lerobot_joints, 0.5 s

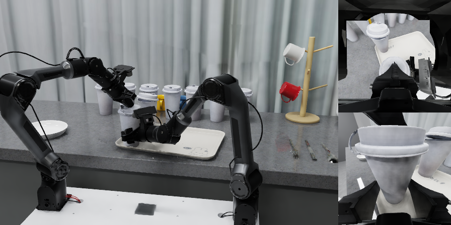R joints 67 101 -47 24 -40 -14, 262 113 56, 63 74 -23, 76 -65 -1, 67. L joints -30 65 -60 -8 42 6, 266 120 165, 58 -38 -72, -55 -84 1, 0. Camera -910 -228 513, 94 16 -30, 17 -99 0
{"right_j1.pos": 67.3, "right_j2.pos": 101.4, "right_j3.pos": -46.6, "right_j4.pos": 24.4, "right_j5.pos": -40.4, "right_j6.pos": -13.6, "right_grip.pos": 67, "left_j1.pos": -30.0, "left_j2.pos": 64.5, "left_j3.pos": -60.0, "left_j4.pos": -7.7, "left_j5.pos": 42.4, "left_j6.pos": 6.0, "left_grip.pos": 0}

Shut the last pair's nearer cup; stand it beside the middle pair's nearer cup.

{"right_j1.pos": 67.4, "right_j2.pos": 100.0, "right_j3.pos": -46.6, "right_j4.pos": 24.4, "right_j5.pos": -40.5, "right_j6.pos": -13.7, "right_grip.pos": 64, "left_j1.pos": -27.3, "left_j2.pos": 71.8, "left_j3.pos": -77.2, "left_j4.pos": -7.7, "left_j5.pos": 52.8, "left_j6.pos": 6.1, "left_grip.pos": 0}
